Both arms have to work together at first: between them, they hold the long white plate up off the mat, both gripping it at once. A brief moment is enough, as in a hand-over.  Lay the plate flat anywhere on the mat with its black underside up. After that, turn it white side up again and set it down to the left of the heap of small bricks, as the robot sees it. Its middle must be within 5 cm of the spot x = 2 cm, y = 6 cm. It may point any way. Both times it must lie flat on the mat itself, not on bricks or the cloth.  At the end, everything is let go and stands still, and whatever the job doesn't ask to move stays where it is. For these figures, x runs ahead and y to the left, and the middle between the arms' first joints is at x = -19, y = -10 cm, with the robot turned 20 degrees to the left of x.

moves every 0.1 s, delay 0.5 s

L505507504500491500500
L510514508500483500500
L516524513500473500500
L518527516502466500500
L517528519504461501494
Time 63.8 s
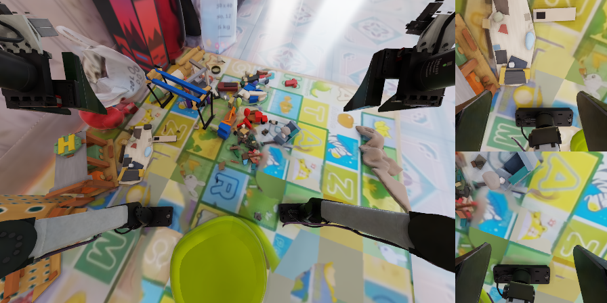C569 R586566304499587549600500501087 L410570301501589545600498500087

L515529520505458502494
L513531521506457502494
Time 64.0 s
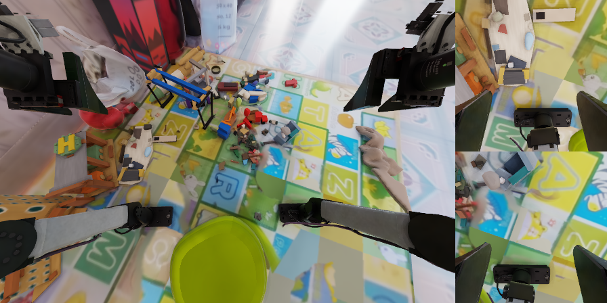C569 R586566304499587549600500501087 L411572302501590544600498503087

L512536522505456502500
L511541521504456502500
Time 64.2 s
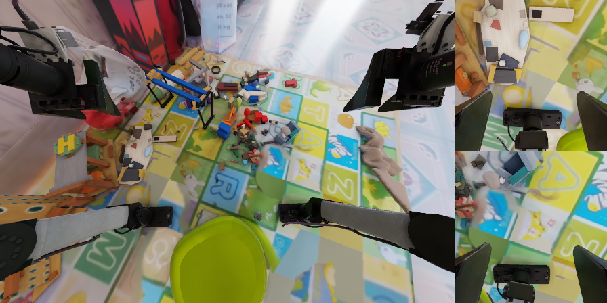C569 R586566304499587549600500501087 L415577303497591540599498513087

L510543520503456502500
L509544517503456502495
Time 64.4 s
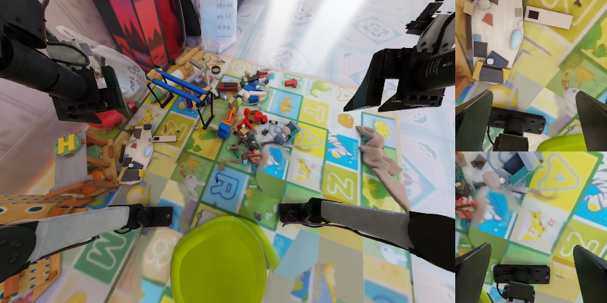C569 R586566304499587549600500501087 L419583305490592538596499528084

L507544515503457502495
L506546511503457503495
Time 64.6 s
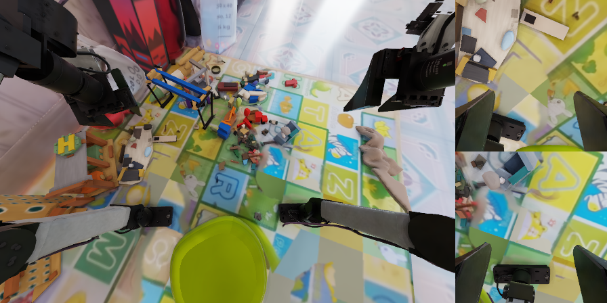C569 R586566304499587549600500501087 L422588308482591537589499545081

L505547508502458503500
L503548506502458503500
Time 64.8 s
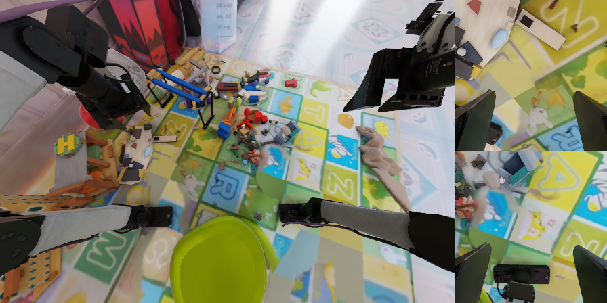C569 R586566304499587549600500501087 L425595310475592532579500561080

L501549504502459503500
L499545501501463504495
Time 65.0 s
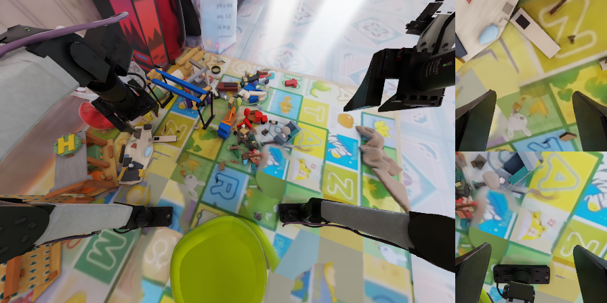C569 R586566304499587549600500501087 L427602313470592526565500576077

L499541499501468504495
L498533497500476504495
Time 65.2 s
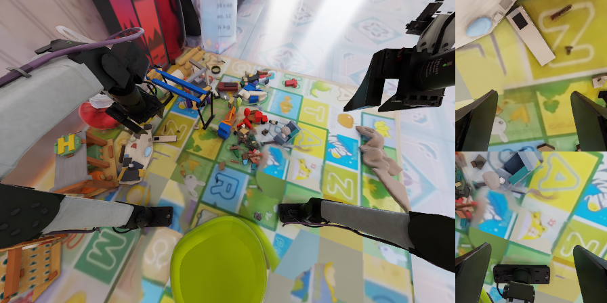C569 R586566304499587549600500501087 L429609315465592520550500587074

L497527495500482504500
L497517494499488503500
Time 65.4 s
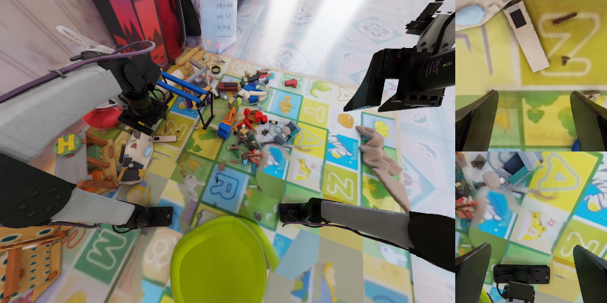C569 R586566304499587549600500501087 L430617317462592513532500595074

L497510494498493503500
L497506493497496503500
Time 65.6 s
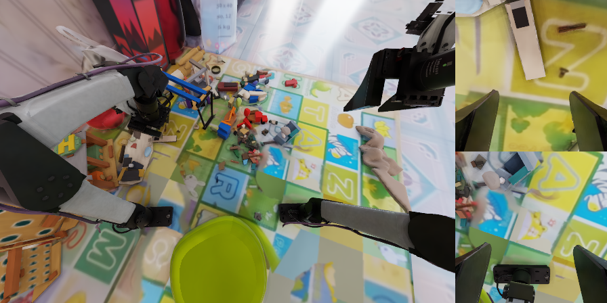C569 R586566304499587549600500501087 L431624318461592506515500599071

L497505491496497503500
L497505491496498503500
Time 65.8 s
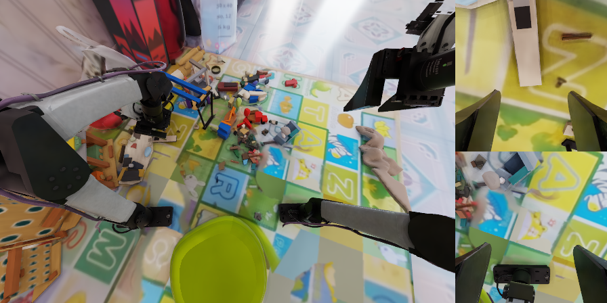C569 R586566304499587549600500501087 L431629318460592503503499600068

L497505491496499503500
L497505491496499503500
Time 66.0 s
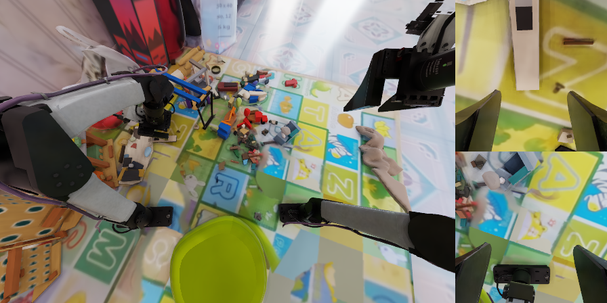C569 R586566304499587549600500501087 L431631319460591502498497600068

L497503491496500503500
L497502492496500503500
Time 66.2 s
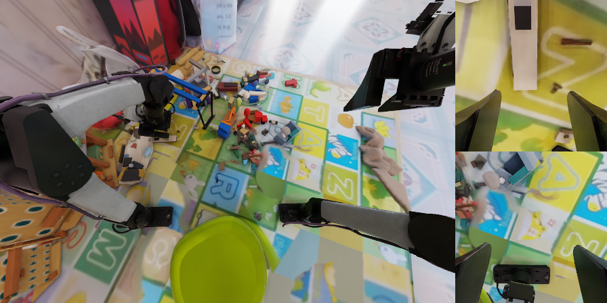C569 R586566304499587549600500501087 L431631319460591502496496600068

L497500493497500502500
L497499493497500502500
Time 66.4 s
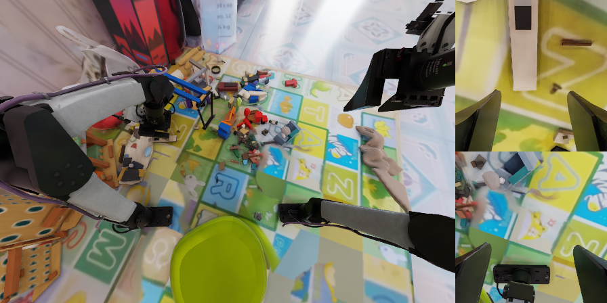C569 R586566304499587549600500501087 L431632319460591502495496600068

L498499495
L498499496
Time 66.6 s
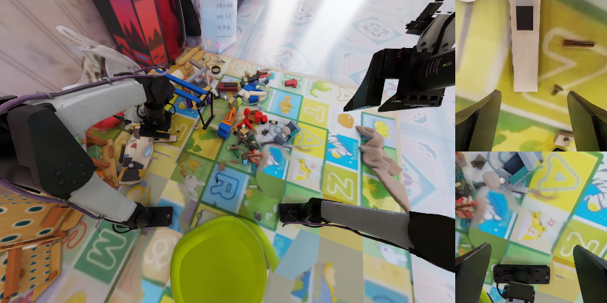C569 R586566304499587549600500501087 L431632319459591501495497600068

L499499498
hold
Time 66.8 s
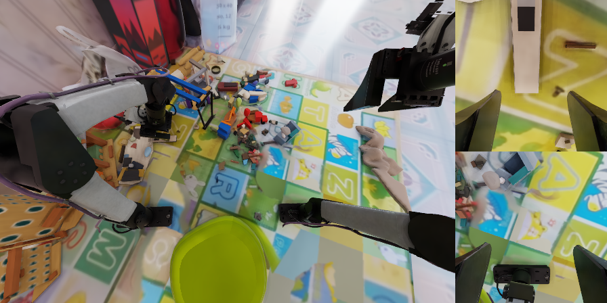C569 R586566304499587549600500501087 L431633319458591500495497600068

hold
hold
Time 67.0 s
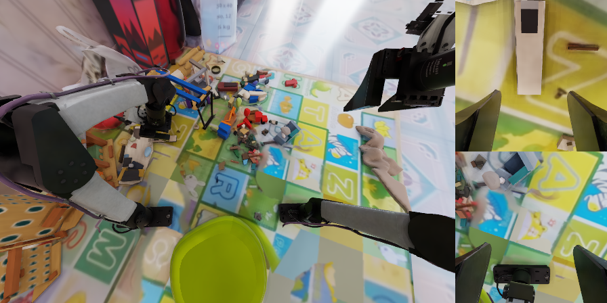C569 R586566304499587549600500501087 L431633318457590499495499600068

hold
L500509501
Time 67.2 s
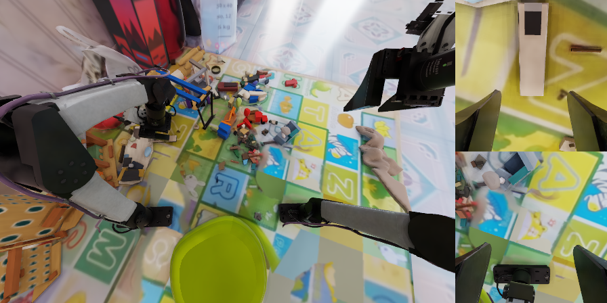C569 R586566304499587549600500501087 L430633317457590498495500600068

L500518500
L500525501501501499500
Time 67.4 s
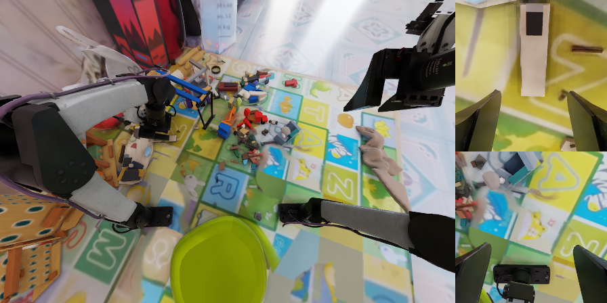C569 R586566304499587549600500501087 L430633317457590498495500600068

L502527507503502498500
L503521512505502498500
L504516515506501498500
L504511515506501498500
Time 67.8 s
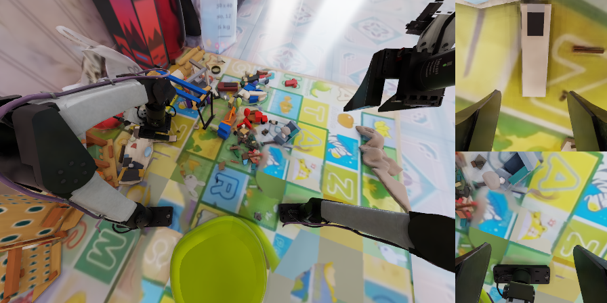C569 R586566304499587549600500501087 L430633316456590496495501600068

L503509513505501498500
L503507512505501498500
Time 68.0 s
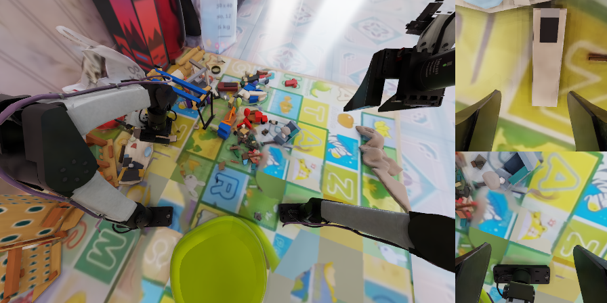C569 R586566304499587549600500501087 L429637313456589493495505600068

L503505511505501498500
L503504510504501498500
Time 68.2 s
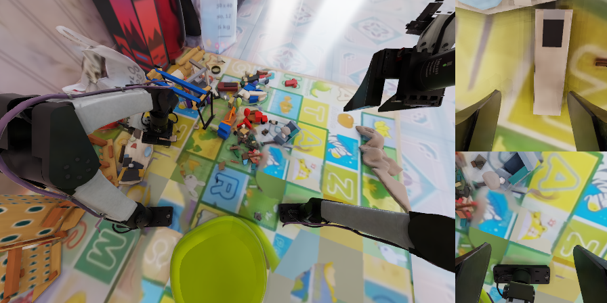C569 R586566304499587549600500501087 L429640313456589493495505600068

L503503510504501498500
L503503510504501498500
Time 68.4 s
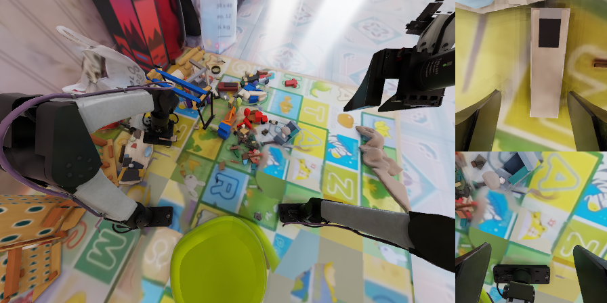C569 R586566304499587549600500501087 L429642314456590494495504600068

L502503508503501498500
L502502505502501499460
